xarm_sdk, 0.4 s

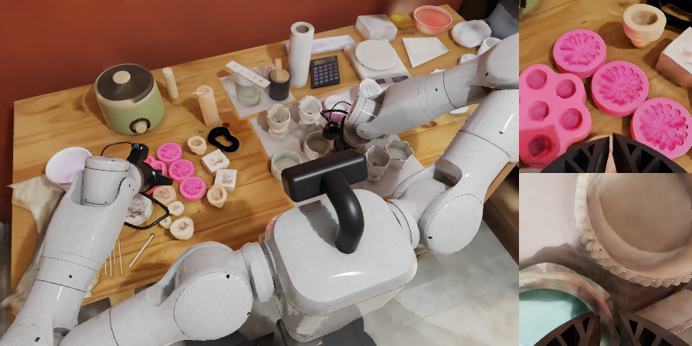R 348 -250 34, 26 3 -96, 70 -70 16, 8. L 395 271 135, 54 -29 -79, -48 -88 -1, 12. Camera -187 190 931, 52 -18 -83, -33 -94 0
right.set_servo_cartesian([348.5, -249.8, 33.7, 170.4, -11.9, 47.0])
right.set_gripper_position(79)
left.set_servo_cartesian([395.1, 270.7, 135.4, -179.6, -37.6, -29.0])
left.set_gripper_position(117)

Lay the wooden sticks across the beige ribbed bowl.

right.set_servo_cartesian([349.0, -249.5, 33.3, 170.3, -12.0, 47.0])
right.set_gripper_position(257)
left.set_servo_cartesian([347.7, 387.0, 92.1, -180.1, -35.0, -6.7])
left.set_gripper_position(118)
